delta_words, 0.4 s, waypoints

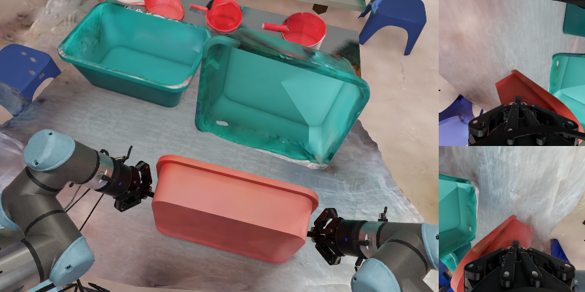R 291 773 257, -40 85 33, 4 38 -92, 0. L -105 770 347, 52 85 13, 45 -40 80, 0. Camera 956, 7 84 54, 100 -9 0

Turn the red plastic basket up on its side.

R left 3 near 7 tipnear 1 tipleft 1 close 1 L up 1 near 8 tipnear 1
